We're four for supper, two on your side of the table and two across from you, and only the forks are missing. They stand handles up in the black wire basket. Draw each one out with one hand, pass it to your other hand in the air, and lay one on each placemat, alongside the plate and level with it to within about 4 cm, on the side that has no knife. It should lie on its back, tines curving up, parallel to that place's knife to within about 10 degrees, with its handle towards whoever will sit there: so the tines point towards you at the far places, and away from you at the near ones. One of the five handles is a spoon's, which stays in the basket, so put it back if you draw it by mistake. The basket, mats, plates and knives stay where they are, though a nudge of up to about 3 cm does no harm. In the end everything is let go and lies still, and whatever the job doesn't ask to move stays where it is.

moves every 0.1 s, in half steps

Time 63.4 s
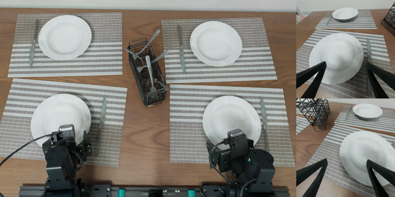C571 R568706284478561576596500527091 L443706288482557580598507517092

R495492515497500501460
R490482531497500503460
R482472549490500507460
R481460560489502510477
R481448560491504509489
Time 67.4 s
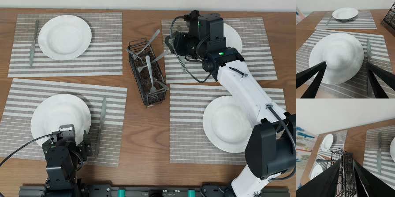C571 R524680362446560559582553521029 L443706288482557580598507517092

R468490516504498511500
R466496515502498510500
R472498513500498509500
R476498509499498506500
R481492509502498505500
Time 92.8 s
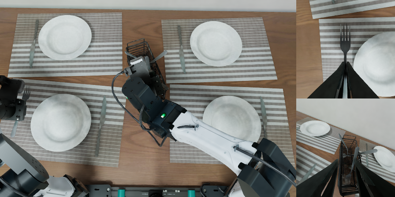C571 R501681334485550585594481528037 L399709309499594533600503493006

R522472504490506522500 L514508475514510493495
R522476504490506517500 L515506478513510495495
R524476505490508517500 L514506475513508495495
R522472504492508516500 L515506478511508496495
R521470503495506515500 L517502483510508498495
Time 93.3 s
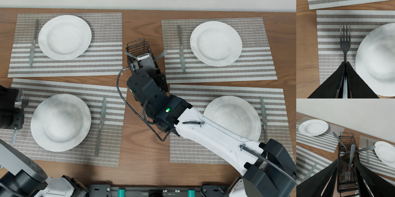C571 R504682334485556582596487526037 L398713304502593536600500494005

R514470502498504514500 L518498491510508498495
R514470502499504513500 L517496492512508499495
R515474500497504512500 L516498490512506499495
R519474502497506512500 L515500487510506498495
R518472504497506512500 L515500487510506498495
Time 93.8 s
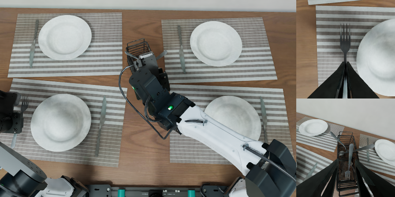C571 R505682335485558580596490525037 L397714301504593537600498495005

R514470502499504511500 L517498492509508500495
R513470501502504510500 L520496496509508500495
R511472501502504510500 L520494500509508500495
R511474501501504507500 L518492499508508502495
R511474501501504507500 L518492499508506502495
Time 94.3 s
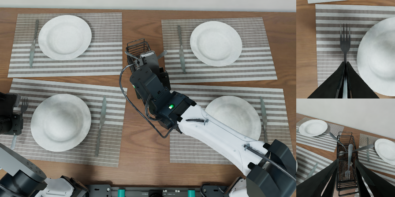C571 R506681335485559580596491525037 L397715301504592538600498494005

R511474501501504507500 L518492499506506501495
R512476499501504507500 L518492499506506501495
R513478500501502507500 L518492499506506501495
R511476501503502508500 L518492499506506501495
R512478499501502507500 L518492499506506501495
R513478500501504507500 L518492499506506501495
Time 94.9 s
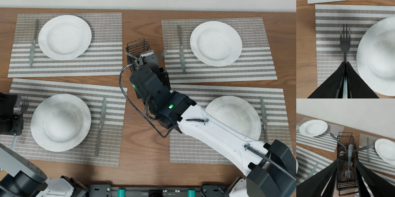C571 R506681335485559579596491525037 L398714300504592538600498494005

R513478500501504507500 L515494500506506501495
R513478501503504508500 L512496503504504500495
R513478500503504508500 L507500503
R513478500501504507500 L505500503
R513478500501504507500 L504500502
R513478500501504507500 L504500502
R513478500501504507500 L505500503
R513478500501504507500 L505500503
R513478500501502507500 L504500502
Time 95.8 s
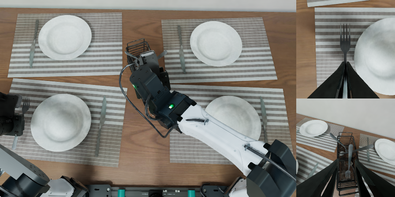C571 R506681335485559579597492525037 L399714300504592540600499493005

R513478500501502507500 L504500502
R511480501502502505500 L504500502
R507488499 L504500502
R507490499 L505500503
R507490499 L504500502
R507490499
R507490499
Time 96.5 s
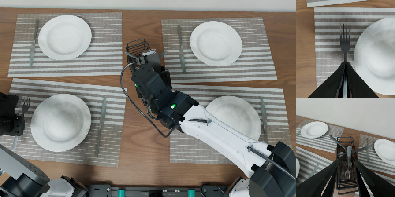C571 R506679335484558580597493524037 L399714300505591540600498493005

R507492499
R507494499
R504500500
R503504499
R503504499
R503506499
R504510506498496504500 L494510508502500501495
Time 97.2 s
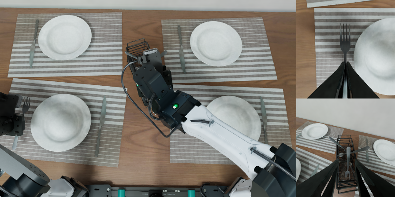C571 R507678335483557580597495524037 L399714301504591541600499492005

R508516512497492505500 L485518517
R505530527497486507500 L481528522503500499495
R504548529494482504500 L484540521
R501556521492482498500 L488536516
R493566515490484493500 L490532513500500496495
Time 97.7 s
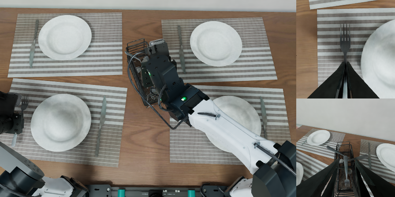C571 R508675342475552581596503528037 L395717304502590543600501492005

R488574512489488490500 L489528515
R488576512487492490500 L492530512
R492566512489494490500 L497534505496500494495
R491552514493496492500 L500532504496500494495
R493540515496496494500 L500532504496500494495
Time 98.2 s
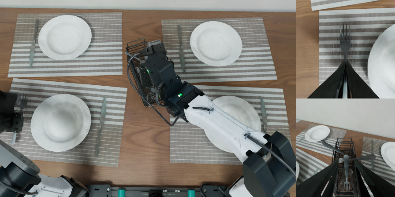C571 R507683344473556578595502531037 L393720306501589545600503492005

R491536515498496495500 L502534501496500494495
R492532516498496495500 L504538500496500494495
R491532514498496495500 L507534499496500494495
R492526512498496495500 L509530495494500493495
R494522508498496495500 L508526497494500493495
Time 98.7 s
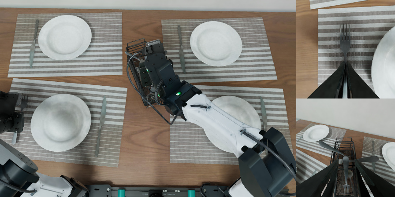C571 R507684346473556578595502531037 L393722306501589546600503492005

R494520508 L506524496494500493495
R494522508 L506524496494500493495
R495522506 L505524498494500493495
R495524506 L505522498494500493495
R495524506 L505522498494500493495
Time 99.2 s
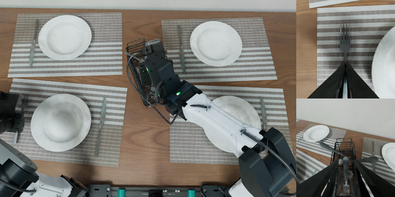C571 R506684346473556579595502531037 L393723306501589545600503492005

R495524506 L505520498495500496495
R495524506 L505520498495500496495
R495524506 L505520498496500494495
R496520505 L505520498496500494495
R496514505 L505520498496500494495
R496514505 L505520498494500495495
R497514503 L505520498494500495495
R497514503 L505520498495500496495
R497514503 L505520498495500496495
R497514503 L506520496494500495495
R497514503 L506520496494500495495
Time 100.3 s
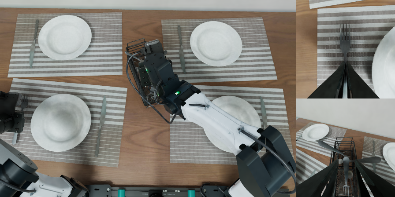C571 R506686346473557578595501532037 L393722306501589546600503492005

R498512504 L506520496494500495495
R498506504 L506520496494500495495
L506520496494500495495
L506520496494500495495
L505518498495500496495
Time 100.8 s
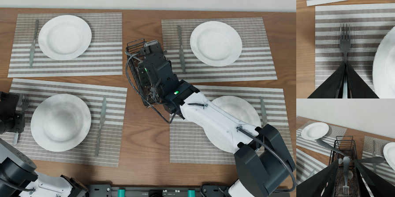C571 R506687347474558577595500532037 L393724306503589545600501492005

L503512499
L500506500
hold
hold
R500500500500500500462 L500502500498498499514
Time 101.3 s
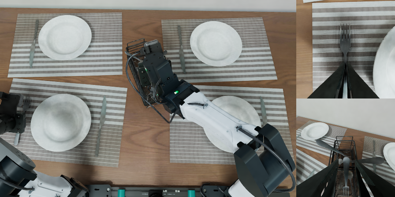C571 R506687347474558577595500532025 L394725306503590544600500491007

R500500500500502500462 L500502500498498499513
R500500500500502500487 L498500499500498500509
R500502500500500500487
R500500500500500500487
R498500499
R501502498
R500502500
R500500500
R501502498
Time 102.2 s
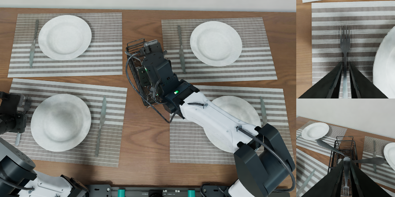C571 R506687347473558577595500533013 L394725306504590544600500491017

R498484504 L496482498498498499540
R497466507 L492462498500500500540
R494440513 L483420503501500503520
R493424515 L469378514507500510500
R492414516 L495370506516504518500
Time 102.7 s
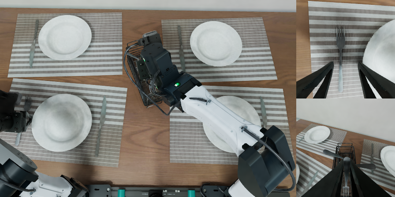C571 R505677349473558577595500532013 L396717304509591540599494492057

R492414516 L526380492521508525500
R494422517 L559420477520510523500
R495430515 L580460466517512517500
R495436515 L586486472514514513500
R496460509 L558488485511512510500
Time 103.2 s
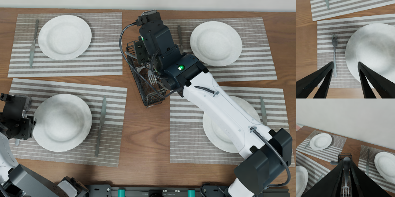C571 R503660353474557578595500532013 L407706299499587549599507489057

R498458510499500502490 L556484489515510511500
R500454509 L564484486516510512500
R500438515497502503490 L584482480516512512500
R498452510 L555482490514508509500
R512466508494504508490 L555484490515506509500
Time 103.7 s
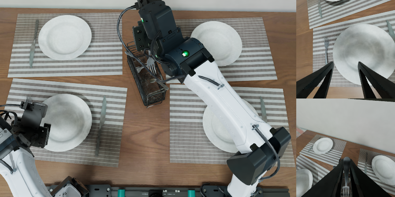C571 R503649356473557578595501531013 L419704295496583556597516483057

R529484505483506512490 L566488486515506509500
R540484510476510518490 L582486481516508512500
R526486506483508517490 L551486486512504508500
R508498497484508519490 L551492486510500507500
R499516488477506520490 L560490486512502508500
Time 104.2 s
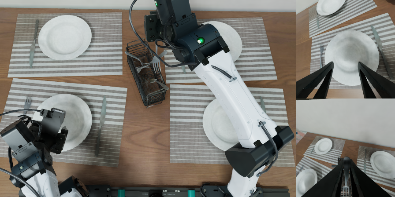C571 R510646357473563573596511526013 L434702293495576565594525478057

R498526486472508522490 L575490480515502509500
R497520492480508519490 L543488487512496508500
R490522489480510519490 L540490490513492506500
R483526483476512520490 L547490489515492507500
R479536479473512520490 L562484489520494509500
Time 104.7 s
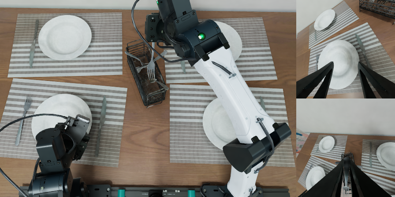C571 R509650356470569565595524518013 L451698292500567574589534469057

R481528484479510517490 L526486492515484507500
R476532480476510518490 L513482500517476506500
R470540475474512519490 L520474505523476508500
R463546474471514520490 L542466509529484509500
R469536477477510516490 L512472512525476507500
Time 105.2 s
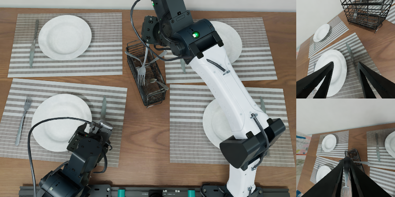C571 R506656354467574559593536507013 L466695291503560580585540467057

R462540472477508516490 L505464522529474505500
R459542470475508517490 L518454528533480504500
R454552466472510518490 L537452530534488507500
R454560466471510515490 L534448536536490508500
R458560467473508512490 L528444539537490506500
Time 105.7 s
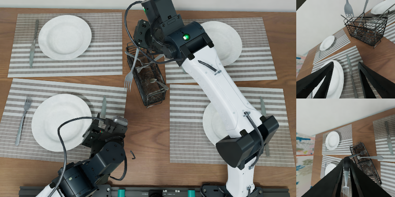C571 R500660351462576553589545499013 L475688297501544590587544477057

R465554471476508509490 L520452533531492510500
R473546477480506506490 L506474520519494516500
R480542477483504503490 L501482516515494516500
R483538479486502502490 L503480517514496513500
R483536479488502501490 L503480517514498513500
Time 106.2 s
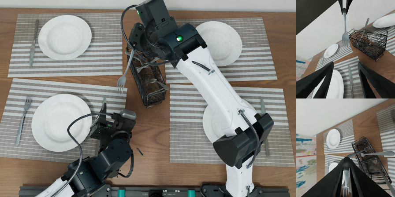C571 R497663350460578549586550492013 L481680303500529596588546486057

R483536479488502501490 L500486513511498514500
R486532478487500499490 L497490512509498513500
R488530479489500499490 L496492509506496511500
R491528481490500498490 L494492508507496510500
R491526481490500498490 L495488511507496508500
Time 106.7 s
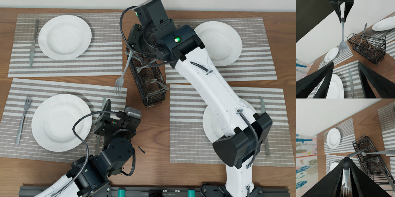C571 R495665349459578548585551490013 L484678306502523597586549487057

R491526481490500498490 L494488513508496506500
R491526481492498498490 L490494511506494507500
R491526482492498498490 L489500506501496507500
R491526481491498496490 L488500501501496507500
R493524481493498497490 L488500501502496505500
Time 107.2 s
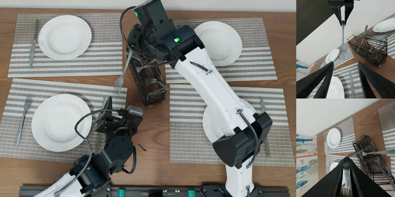C571 R495665349459578547585551490013 L485677307501521598585551488057

R492524483493498497490 L488500501500496504500
R492524483493498497490 L488500501500496504500
R492524483493498497490 L488498501
R492524483493498497490 L488498501
R492524483493498497490 L488498501
R494524484493500497490 L488498501
R497518488495500497490 L488498501
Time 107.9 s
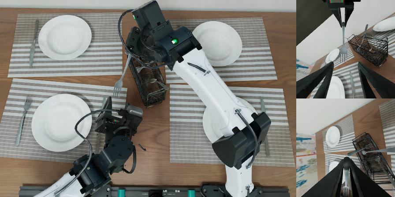C571 R494667348459579546586550490013 L484677307501521598585552488057

R501510494 L491496500
R502504496 L494496499
R502502496 L496496500
R502502496 L496496500
R503502497 L496496500
R502502496 L496496500
R502502496 L496496500
R502502496 L496496500
R502502496 L496496500
R503502497 L496496500
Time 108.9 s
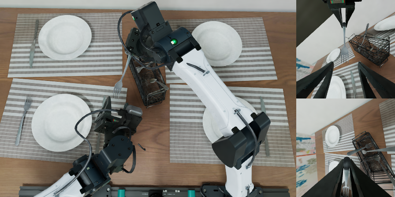C571 R494668347459580545586550489013 L484677307499521598584553489057

R501502498 L497498501
R501502498 L498498499
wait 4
L502502514501498498500
L500504529502496496500
L500508542502498496500
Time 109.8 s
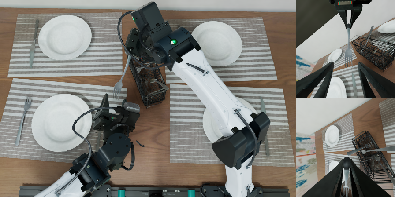C571 R494668347459580545586550489013 L482675309496518598586551494057

L507514543498502499500
L514514531496506500500
L517510525498508499500
L517500525500508496500
L514500526499508497500
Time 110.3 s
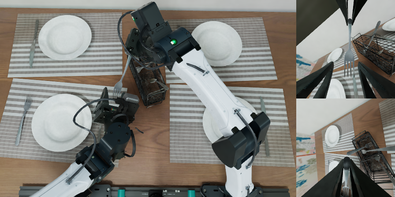C571 R494668347460580545586550489013 L481679316493520598586551496057

L517500525499508497500
L519494520502508496500
L519492520502508496500
L517488521502508496500
L515488525502508496500
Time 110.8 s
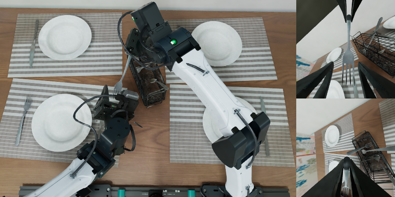C571 R494668347460580544586550489013 L480681319493521597585552495057

L519484522503508497500
L521482516504508495500
L521480512504508495500
L519480511504506495500
L517480510503506495500
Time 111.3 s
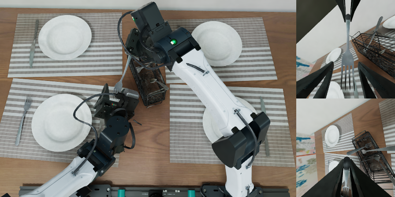C571 R494668347460580544586550489013 L481682320494521598585552494057

L517480510503506495500
L517478510504506495500
L517478510505506494500
L517478510504506495500
L517480510503506495500
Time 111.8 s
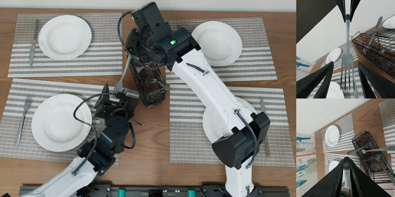C571 R494668347460580544586550489013 L481682320494521598585552494057

L517480510503506495500
L517480510503504495500
L515478509505504494500
L515480509505504494500
L517482510503506495500
L517484510503506495500
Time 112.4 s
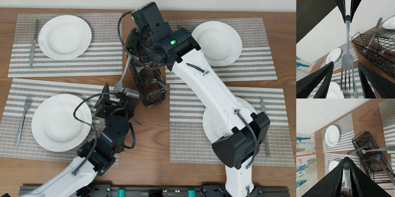C571 R494668347460580544586550489013 L481682320494521598585552494057

L517482510503506495500
L515482509503504495500
L515482509503504495500
L515482509503504495500
L515482509503506495500
L517482510503506495500
L515482509503506495500
L515482509503504495500
L515482509503504495500
L515482509503504495500
L519482507504506495500
L520484505506508496500
L516486503505506498500
L514492502503506499500
L513496501
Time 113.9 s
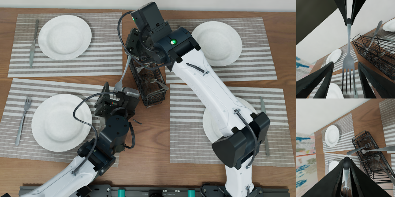C571 R494668347460580544586550489013 L481680320494519598586551495057

L513496501
L513496501
L513496501
L513496501
L513496501
L510496502
L510496502
L508496502
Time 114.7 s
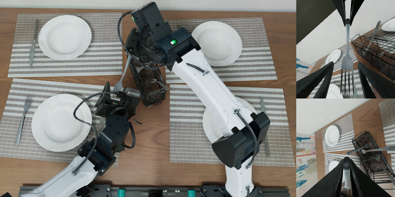C571 R494668347460580544586550489013 L482680321496519598586551494057

L506496501
L506494501
L506494501
L506494501
L506494501
L506494501
L504494500
L504494502
L504494502
L502496501
L502496501
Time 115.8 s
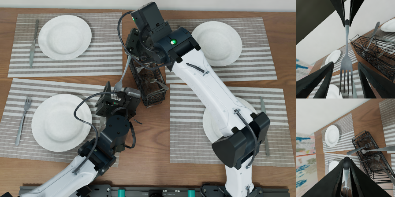C571 R494668347460580544586550489013 L482680321496519598586551493057

hold
hold
L502498501500500500460
L502498501500500500460
L502498501500500500463
L500498500500500500477
